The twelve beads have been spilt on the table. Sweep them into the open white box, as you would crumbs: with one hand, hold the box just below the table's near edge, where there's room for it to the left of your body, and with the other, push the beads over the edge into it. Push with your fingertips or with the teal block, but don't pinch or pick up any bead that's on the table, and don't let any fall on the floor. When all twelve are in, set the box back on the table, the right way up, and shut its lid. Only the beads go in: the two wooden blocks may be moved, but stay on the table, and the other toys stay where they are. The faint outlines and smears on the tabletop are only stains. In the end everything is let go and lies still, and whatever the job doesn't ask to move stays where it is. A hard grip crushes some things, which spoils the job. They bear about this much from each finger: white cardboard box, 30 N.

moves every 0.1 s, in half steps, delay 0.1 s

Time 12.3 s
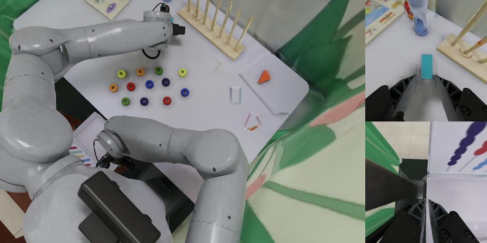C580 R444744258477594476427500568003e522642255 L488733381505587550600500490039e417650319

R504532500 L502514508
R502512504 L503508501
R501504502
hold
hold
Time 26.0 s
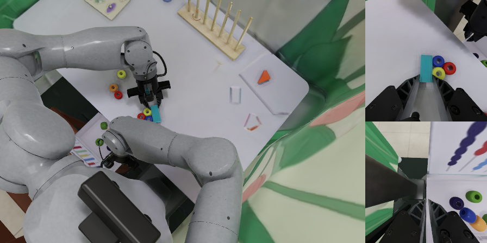C580 R445750259476594475427500568003e521649252 L473734305515586452404501473026e400641315

L405500462499476503500
L405500457497476504500
L410502455500476504500
L412502449498478505500
L430500458497486504500
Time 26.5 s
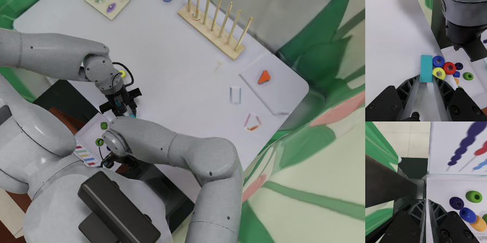C580 R445750259476594475427500568003e521649252 L455734296525587457412502453026e388621313

L447500469497490504500
L485478488
L505456502
L506458542503486501500
L495470571503474501500
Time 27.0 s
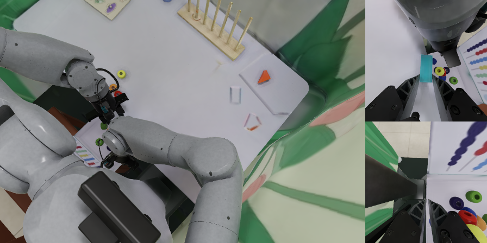C580 R445750259476594475427500568003e521649252 L448729292527586457416499446026e388609313

L480488603503460501500
L475498624503450501500
L469502634504446503500
L472502635503446501500
L472502635503446501500
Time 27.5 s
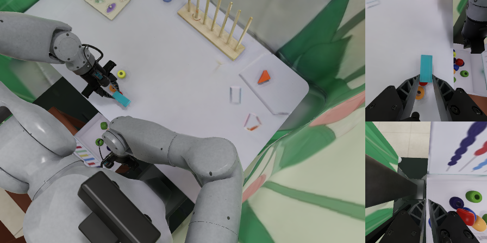C580 R445750259476594475427500568003e521649252 L444726319542586471444499417026e388603312

L473502632503448501500
L478502611501456502500
L482500593500462500500
L493498563502474499500e506510506
L496500539502486499500
